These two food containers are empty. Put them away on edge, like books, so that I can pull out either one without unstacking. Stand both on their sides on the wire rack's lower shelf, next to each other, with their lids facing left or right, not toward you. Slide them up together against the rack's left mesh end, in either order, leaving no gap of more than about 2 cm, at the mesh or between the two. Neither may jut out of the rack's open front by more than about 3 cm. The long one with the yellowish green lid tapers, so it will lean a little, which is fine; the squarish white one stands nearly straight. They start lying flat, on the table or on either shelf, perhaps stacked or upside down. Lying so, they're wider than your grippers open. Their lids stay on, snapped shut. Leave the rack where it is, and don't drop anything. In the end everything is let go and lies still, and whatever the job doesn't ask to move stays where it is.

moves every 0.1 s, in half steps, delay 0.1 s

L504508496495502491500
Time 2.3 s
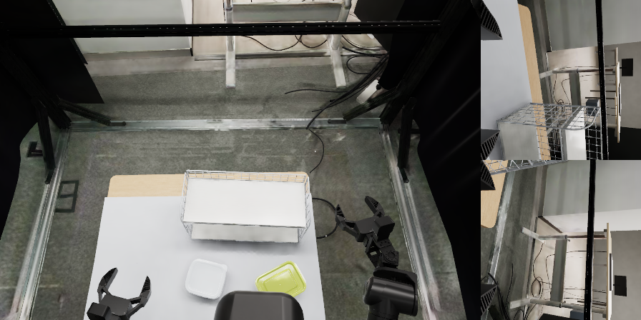C562 R585770361471526592595501530094e582764222 L420771302520528594598502479095e436726169

L511516491490502483500
L519528486482504472500e444464499
L526536480479508464500e425458503
L531550473474510459480
L531550471470508455480
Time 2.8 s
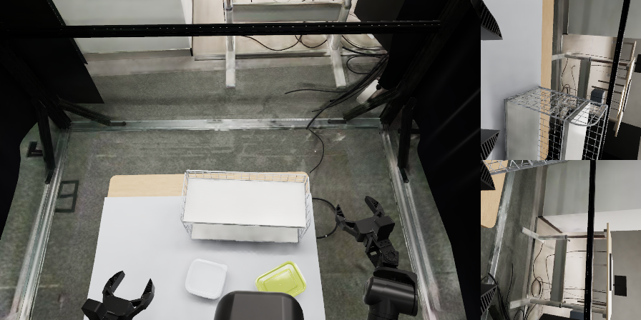C562 R585770361471526592595501530094e582764222 L425777299531533589594476476094e427721169

L531544473472508455466
L529544473472508455475e450492521
L526544474472508455467e447498525
L529544473472508455477
L528542475472508455473
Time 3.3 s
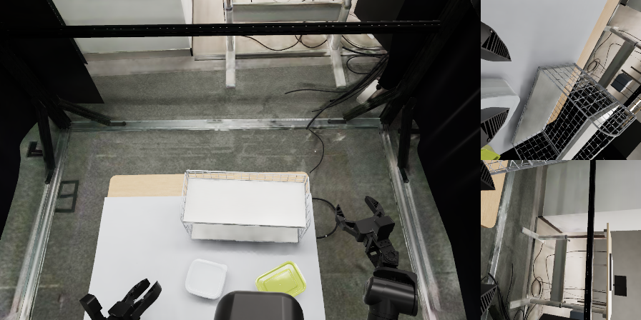C562 R585770361471526592595501530094e582764222 L432787293551537578575437481055e416719173

L528540477474508455482
L524536478476508458489
L524534478476506460500
L520530482479506466500
L520526484481506468500
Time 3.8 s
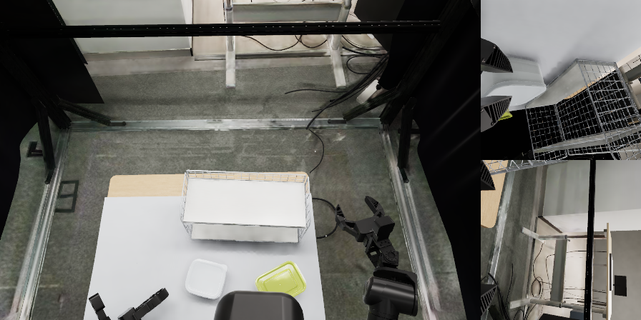C562 R585770361471526592595501530094e582764222 L440797286570528565540408496028e406724183

L515522487482504472500
L513520489486504477500
L509516491490504481500
L507512493491502485500
L507508495493502489500
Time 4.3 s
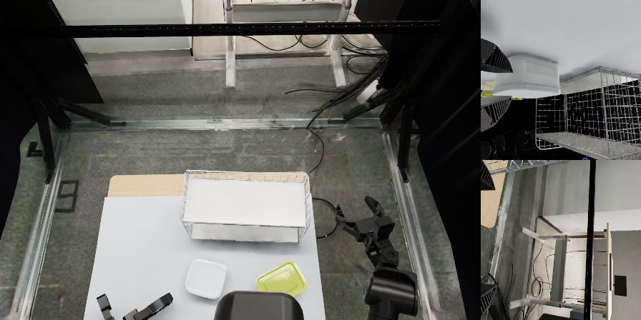C562 R585770361471526592595501530094e582764222 L444801283578519559519402507028e401728191

L506506497495502491500
L502504500
hold
hold
hold
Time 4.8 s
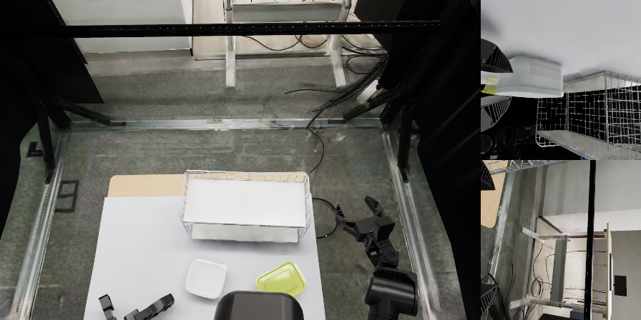C562 R585770361471526592595501530094e582764222 L445802283580517558514401510028e401730193

L525500516
L547502533
L538496526
L530496521
L534500523
L528496519
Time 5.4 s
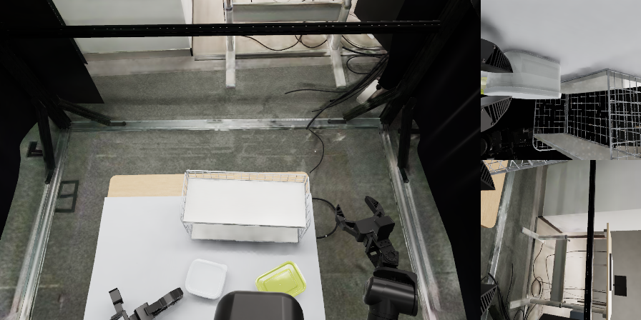C562 R585770361471526592595501530094e582764222 L452803288579518558514402511028e402734194

L517496512
L513498509
L509496507500500500472
L504496504500500500472
L502498502500500500482
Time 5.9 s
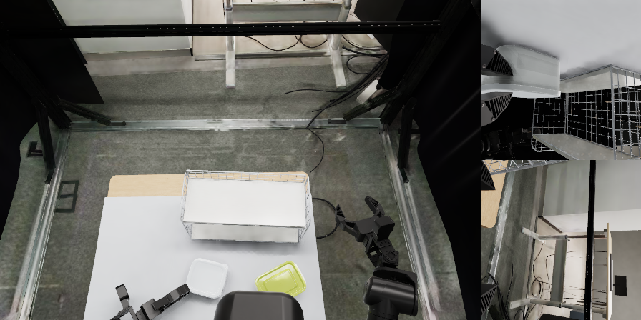C562 R585770361471526592595501530094e582764222 L456802291580517558514401510013e404736195

L500504500500500502493
L500504498500500502493
L500504498500500502493
L494492495
L491480493
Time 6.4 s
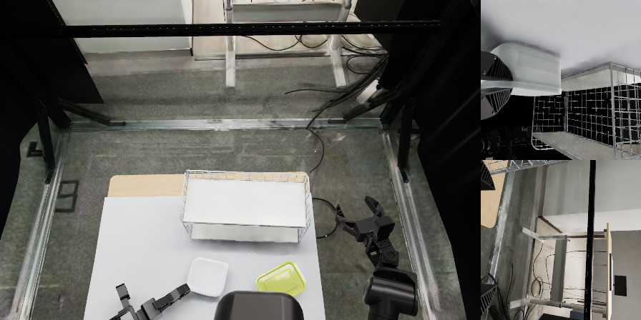C562 R585770361471526592595501530094e582764222 L456802291580517558514402510008e404736194

L489470491
L491464491
L494478495
L498490498
L502494500
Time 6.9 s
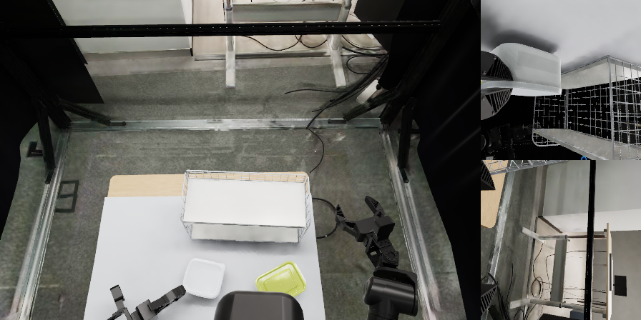C562 R585770361471526592595501530094e582764222 L454797289579518558515402511008e402732192

L502492500
L502492500
L502494500
L502496500
hold
hold
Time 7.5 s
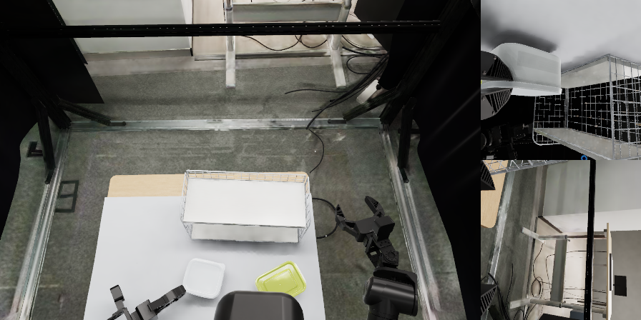C562 R585770361471526592595501530094e582764222 L454797289579518558515402510008e402732192

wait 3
L505484514499500516493
L512470527497498532493
L515458534500498538493
L519460532500498538493
L521460536500500538493
L521460536500500538493
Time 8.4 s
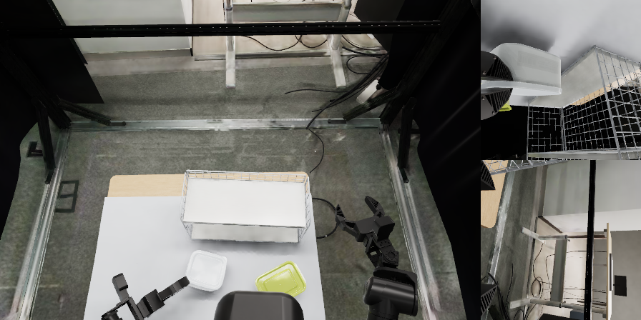C562 R585770361471526592595501530094e582764222 L457791295571540558540409513008e403727188

L523460538502500538493
L525460538502502538493
L526462541503502536493
L528464543503502536493
L530466545505504537493
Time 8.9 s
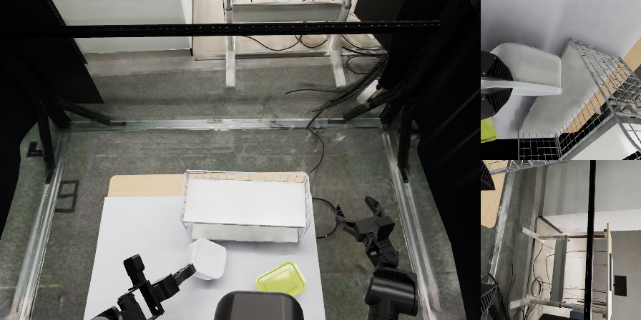C562 R585770361471526592595501530094e582764222 L461783304552564557570430515008e400729193

L532468545505506537493
L530472547504504539493
L527472551507504537493
L527476555509504537493
L523480558511504537493
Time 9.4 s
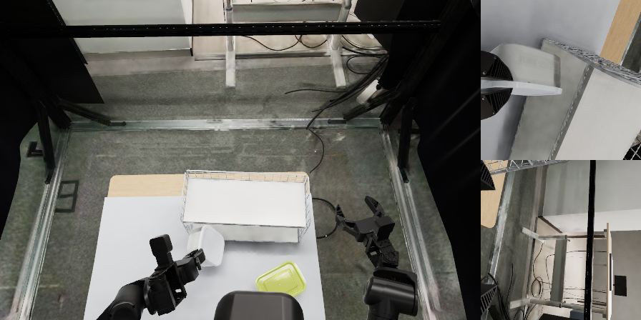C562 R585770361471526592595501530094e582764222 L467778314527578557591459512008e393739218

L522490562511504535493
L520502562513504535493
L514502540508502521493
L509508529509500515493
L501514532512498519493e518510526
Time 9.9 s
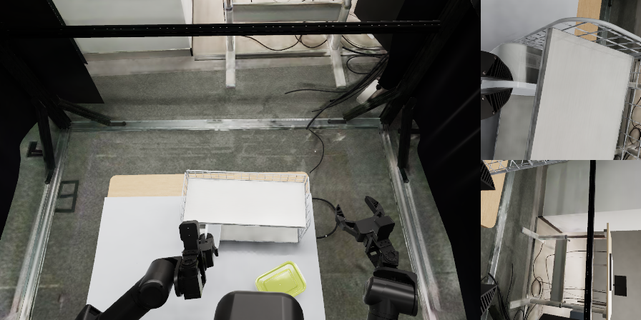C562 R585770361471526592595501530094e582764222 L471777327504577564599489508008e403752242

L504516526510498517493e516510524
L502510522509498513493
L500510518507498509493
L499510516507496509493
L499510514507496509493
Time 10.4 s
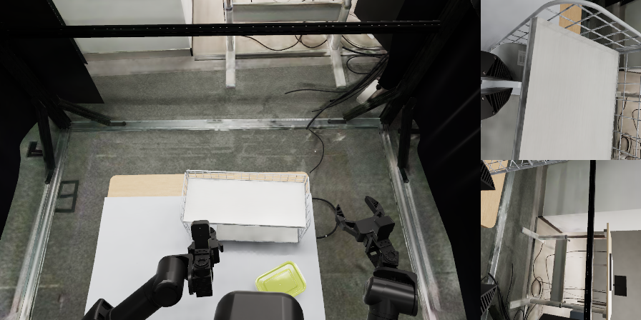C562 R585770361471526592595501530094e582764222 L472780332494572570600500509008e407754246

L501508514505498507493
L501508514505498507493
L499506514507496509493e523516494
L499506508504498504493e519512494
L500504502
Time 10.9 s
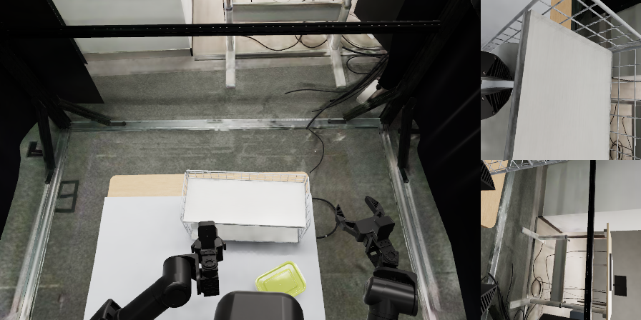C562 R585770361471526592595501530094e582764222 L472782336488566574599506511008e411757246

L496500504
hold
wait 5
L496502504
L491504507
L489506507
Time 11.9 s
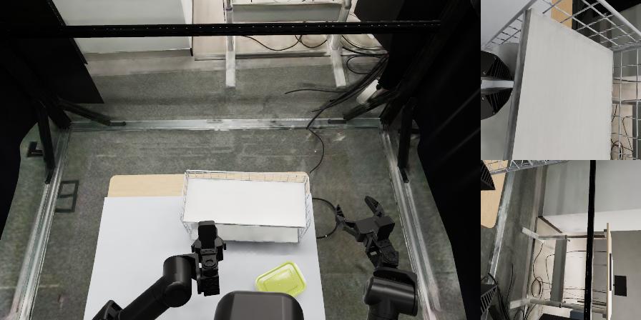C562 R585770361471526592595501530094e582764222 L471783336487566574599506512008e411757245

L489506507
L489506507e507506487
L489506507e511508485
L496506502500500500515
L498504498500500500515
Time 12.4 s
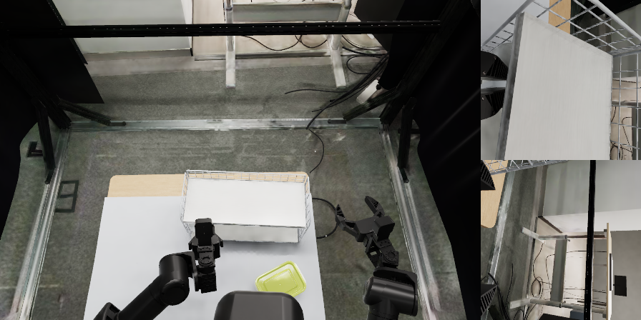C562 R585770361471526592595501530094e582764222 L469783339487566574599507512008e412758244

L500504496498500500512
L502504496498500500505
hold
hold
hold
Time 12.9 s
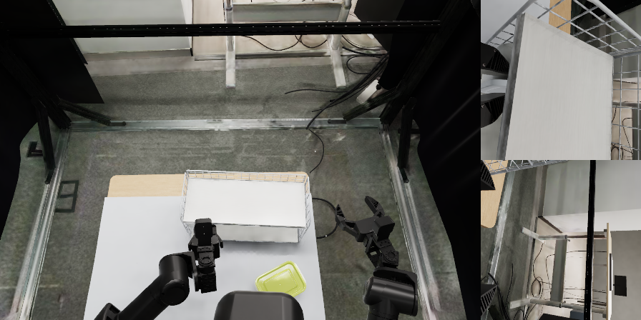C562 R585770361471526592595501530094e582764222 L469784338487566574599507512021e411757243

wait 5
L503492488500514498500
L508482475498526496500
L507492470495518487500
L515508473490510479500
L521524464485510466500
L528528456482512458500e471476445
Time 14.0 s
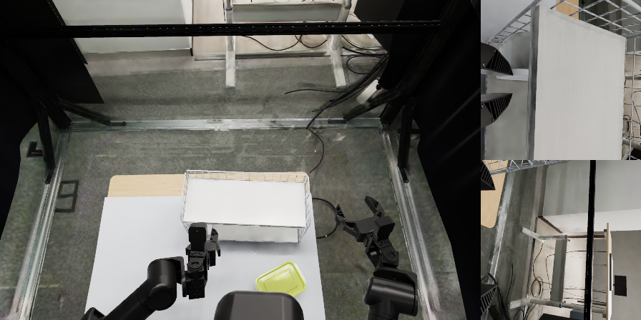C562 R585770361471526592595501530094e582764222 L473784332508571570600493496021e403752239

L527536448478514458500e471474443
L529536450478512456500
L525538452478512456500
L527536450478514456500
L525536452478512456505
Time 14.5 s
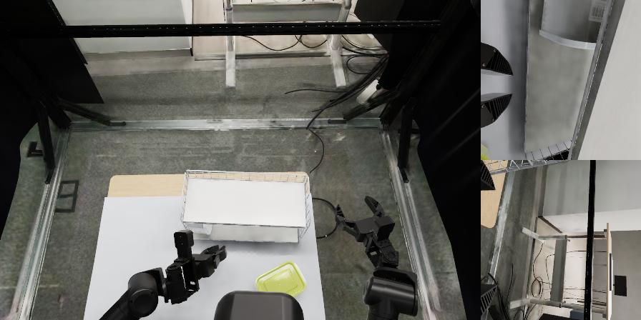C562 R585770361471526592595501530094e582764222 L484792319548570552586450488021e396745227

L525536452478512456505
L523536452480512456505
L523534452480514456500
L523532452480514460500
L522528458481512462500
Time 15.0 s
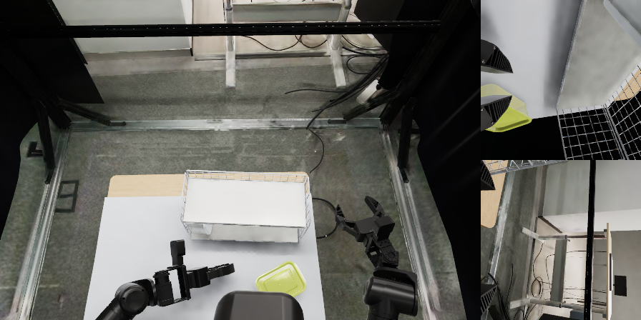C562 R585770361471526592595501530094e582764222 L492799306581550532555417490027e395743224

L519522466483510464500
L517522471485510470500
L514518477488510475500
L512514479490508477500
L507510485492506483500
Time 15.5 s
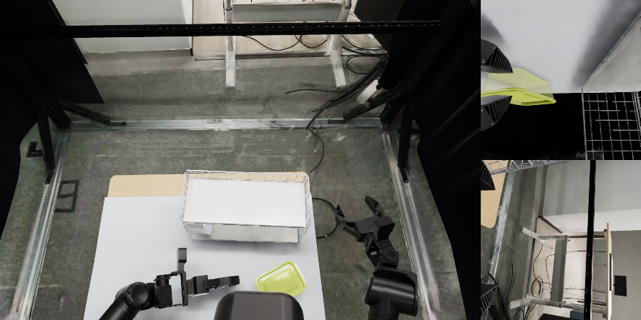C562 R585770361471526592595501530094e582764222 L497804297595527517527404498027e399748227

L505508488493504487500
L505506494497502492500
L505506494497502494500
L502502496
hold
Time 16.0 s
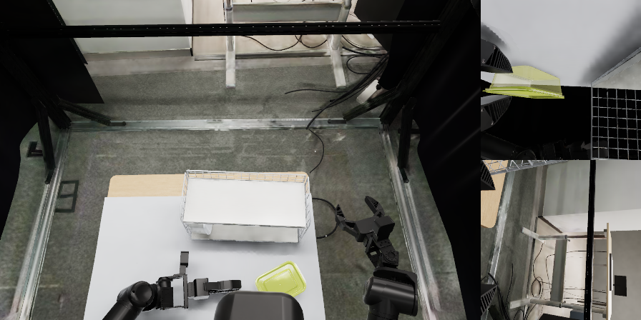C562 R585770361471526592595501530094e582764222 L499805294597518513518402503027e401750229

hold
hold
L530498505
L558498507
L546494506
L537494507
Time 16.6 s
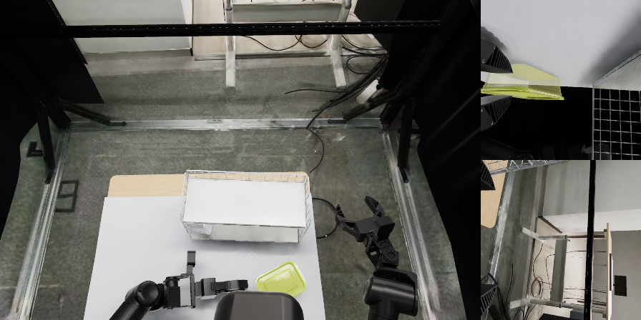C562 R585770361471526592595501530094e582764222 L505806294597518513518402503027e405753230

L539498510
L534496505
L518498504
L514500505
L510500503502500500473
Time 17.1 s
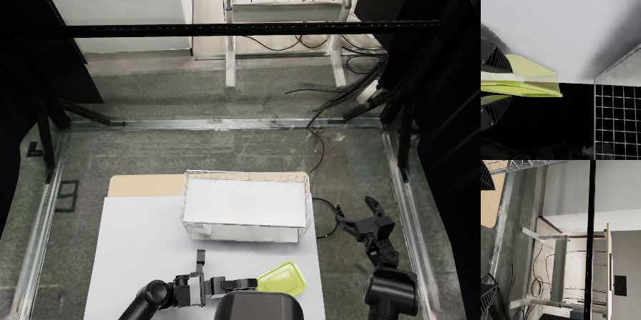C562 R585770361471526592595501530094e582764222 L513805295598518513517402503027e409756231

L504500502502500500473
L500498502500500500482
hold
hold
hold
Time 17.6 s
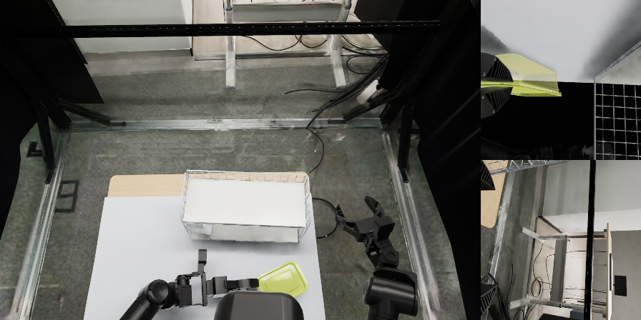C562 R585770361471526592595501530094e582764222 L514805296598517513517402502005e409757231

L494488499501500490496
L488476499504500480496
L484474499502500478496
L486472499502500478497
L492484499501500488497
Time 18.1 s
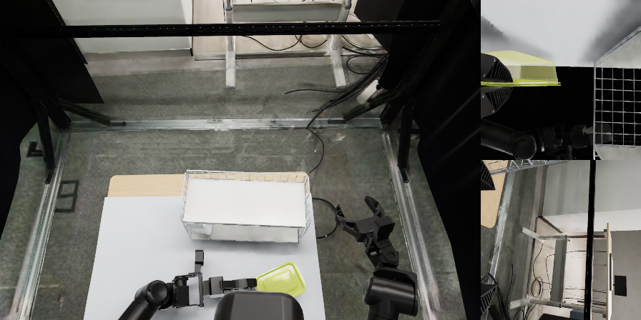C562 R585770361471526592595501530094e582764222 L512800295599504513504400500004e409756231

L498496500
hold
hold
hold
L491490507506494505497
L483484514509490513497
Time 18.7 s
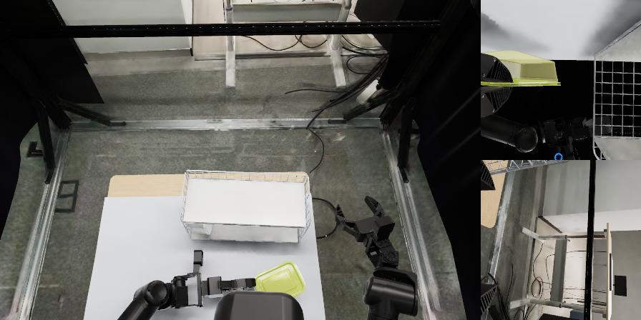C562 R585770361471526592595501530094e582764222 L511799295599501513501400500004e409756231

L470472519516482522497
L464462525521476528497
L462456523523474532497
L464454525525472534497
L466458525527470535497
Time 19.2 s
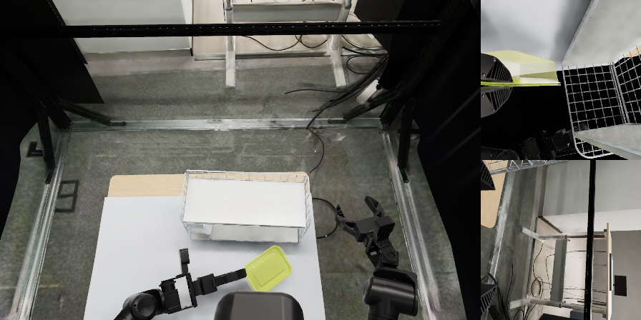C562 R585770361471526592595501530094e582764222 L502792303591522535529405485003e401747219

L470460523525470532497
L474464524525470532497
L475466528525470534497
L479472530523470532497
L481478532525472532497
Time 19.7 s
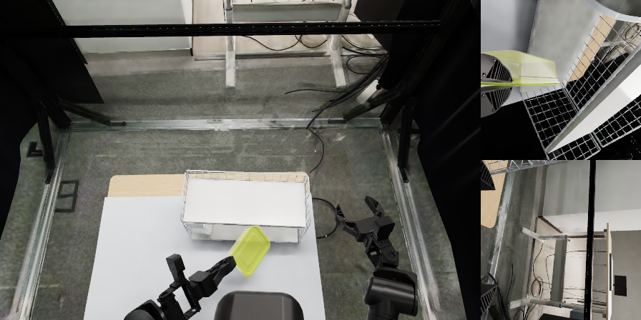C562 R585770361471526592595501530094e582764222 L494785311568537563561424478003e401742206

L485490533523472532498
L489496535521470530498e569538474
L493502537519474528498e572540485
L493510537518476526498
L493512537516478524498
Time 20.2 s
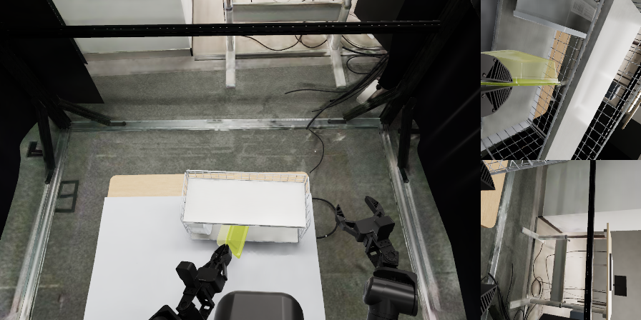C562 R585770361471526592595501530094e582764222 L488784322533537587588455485003e416750200

L495516532512480519498
L495514530511484515498
L498514526509486515498
L498510518507490511498
L501508512504494504498
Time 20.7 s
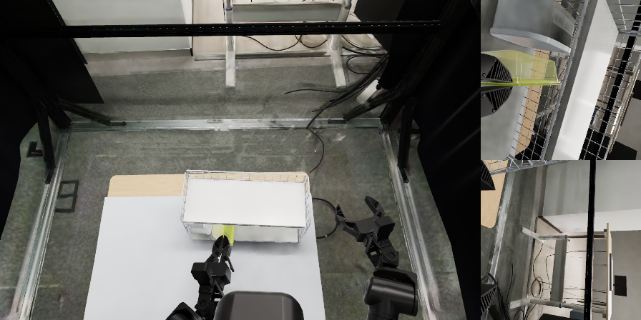C562 R585770361471526592595501530094e582764222 L485787329513532594596472496003e427757202

L499506510502496504498
L499504510504496504498
L500502504
hold
hold
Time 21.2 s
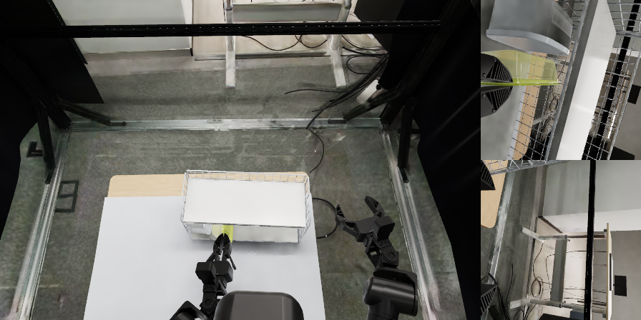C562 R585770361471526592595501530094e582764222 L485788331509530595597475499003e430759203

hold
L496502504
L491506505
L491506505
L489506507
L487506507
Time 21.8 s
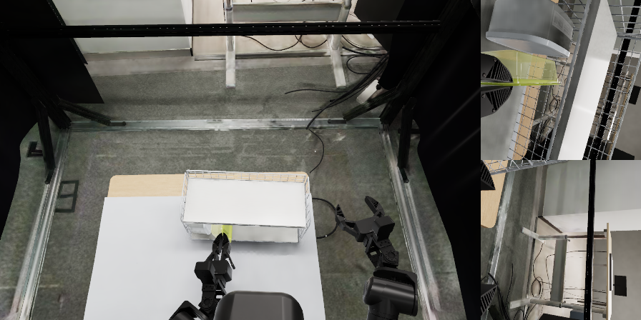C562 R585770361471526592595501530094e582764222 L484789332509530595597475499003e430759204

L487506505
L494504503500500500520
L498502502500502500519
L498500502500502500515
L498500502500500500506
